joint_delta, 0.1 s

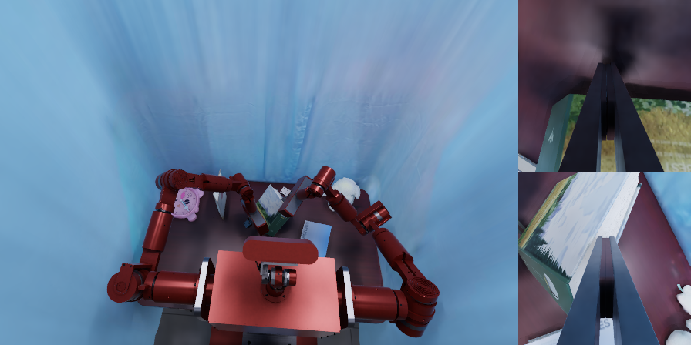R joints -34 95 47 -96 34 111 -1, 424 -45 169, 35 26 -90, 85 -49 18, 0. L joints -15 97 45 -77 46 -44 -1, 344 56 16, -8 -18 -98, 83 53 -16, 0. Camera -140 38 1222, 55 3 -83, 7 -100 1

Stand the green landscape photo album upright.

R510519480493489506502500 L496471500459519546490500
